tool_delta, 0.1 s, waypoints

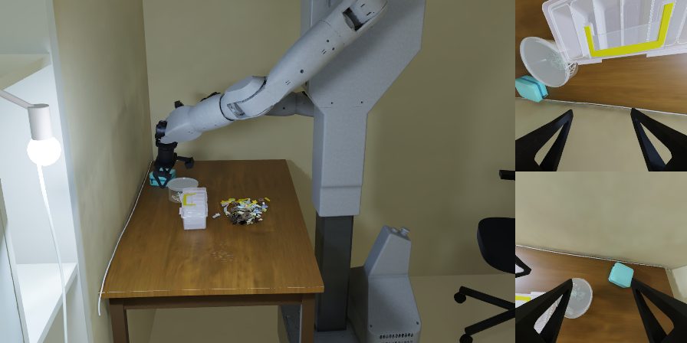R -330 629 2167, -79 62 -2, -14 -14 98, 89. L -349 737 1941, -13 96 24, -7 23 -97, 89. Base. Camera 885, 0 34 94, 100 0 0

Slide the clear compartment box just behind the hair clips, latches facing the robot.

done
